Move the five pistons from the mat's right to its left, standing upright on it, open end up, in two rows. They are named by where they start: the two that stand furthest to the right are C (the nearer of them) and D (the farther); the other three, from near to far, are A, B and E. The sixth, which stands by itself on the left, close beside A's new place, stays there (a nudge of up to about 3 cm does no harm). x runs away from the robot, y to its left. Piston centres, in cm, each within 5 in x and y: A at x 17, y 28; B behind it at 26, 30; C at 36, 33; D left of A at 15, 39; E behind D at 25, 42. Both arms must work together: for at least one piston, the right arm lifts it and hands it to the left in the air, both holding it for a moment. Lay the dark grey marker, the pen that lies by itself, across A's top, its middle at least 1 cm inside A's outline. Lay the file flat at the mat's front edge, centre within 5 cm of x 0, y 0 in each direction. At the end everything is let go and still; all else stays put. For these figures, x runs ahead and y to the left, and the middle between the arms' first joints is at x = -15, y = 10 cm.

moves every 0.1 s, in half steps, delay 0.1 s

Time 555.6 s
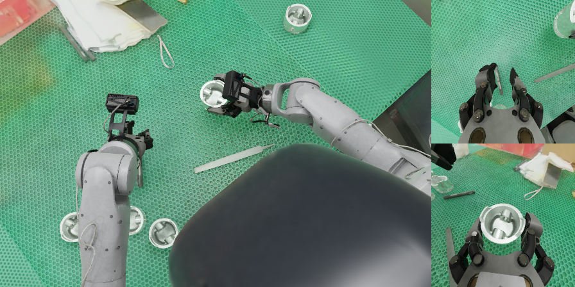C578 R492735332407532515516500599084e605697270 L451727309505584555600500491027e445690196

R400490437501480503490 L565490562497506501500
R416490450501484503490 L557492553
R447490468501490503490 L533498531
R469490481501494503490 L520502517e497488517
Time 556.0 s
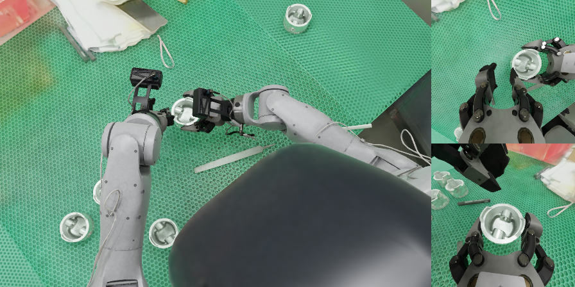C578 R474735320405532503504500600084e595700272 L463725321507584554599500488027e450687209

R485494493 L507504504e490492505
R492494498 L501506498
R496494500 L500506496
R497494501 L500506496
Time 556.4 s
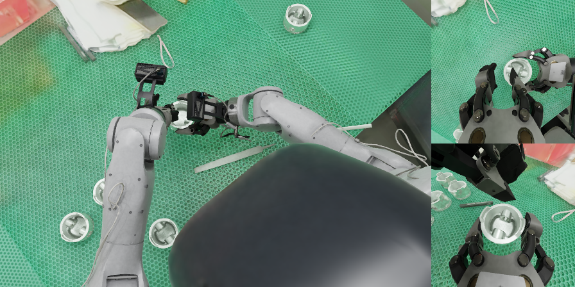C578 R472735318405531502502500600084e593700272 L465725323507584554599500488027e450686212

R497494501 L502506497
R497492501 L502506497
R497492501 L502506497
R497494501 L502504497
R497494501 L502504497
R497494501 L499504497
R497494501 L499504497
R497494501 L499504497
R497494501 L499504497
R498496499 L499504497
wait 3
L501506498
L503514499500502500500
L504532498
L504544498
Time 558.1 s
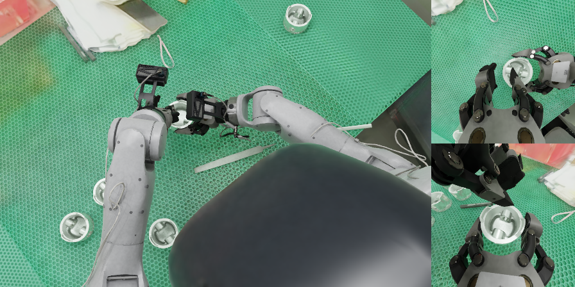C578 R471734318405531502502500600084e593700272 L465727323507584554599500487027e450686211

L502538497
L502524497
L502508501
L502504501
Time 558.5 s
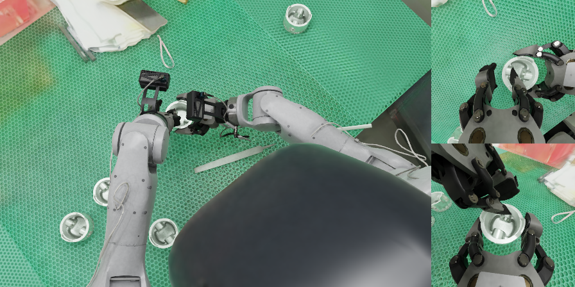C578 R471734318405531502502500600084e593700272 L465733322507584554599500487027e451687210

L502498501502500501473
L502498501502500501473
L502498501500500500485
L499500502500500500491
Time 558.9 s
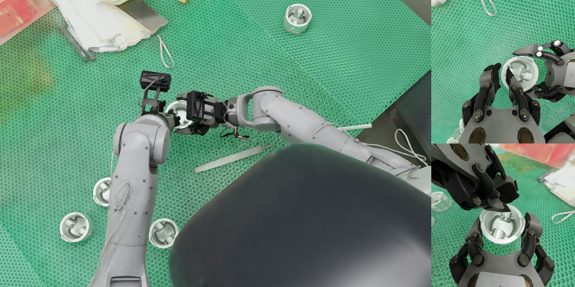C578 R471734318405531502502500600084e593700272 L465733322507584554599500487009e451687210

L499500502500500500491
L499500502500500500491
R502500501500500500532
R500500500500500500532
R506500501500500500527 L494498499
